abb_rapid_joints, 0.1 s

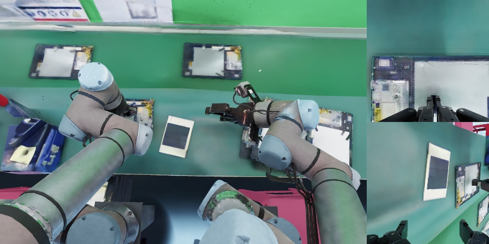R joints 58 -100 147 -123 -46 -28, 376 -90 95, 23 68 -69, 7 70 71, 78. L joints 70 -90 139 -139 -90 -19, 380 236 34, 0 0 -100, 0 100 0, 5. Camera 104 10 878, 29 1 -96, 3 -100 0
T_ROB_R: MoveAbsJ [57.7,-99.8,147.2,-123.2,-45.7,-28.2], vmax, fine, tool0;
T_ROB_R: g_MoveTo 77.6;
T_ROB_L: MoveAbsJ [70.2,-89.6,139.0,-138.7,-89.9,-19.0], vmax, fine, tool0;
T_ROB_L: g_MoveTo 5.4;

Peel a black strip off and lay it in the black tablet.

T_ROB_R: g_MoveTo 77.5;
T_ROB_L: MoveAbsJ [70.2,-89.0,139.1,-139.3,-89.9,-19.0], vmax, fine, tool0;
T_ROB_L: g_MoveTo 0.1;
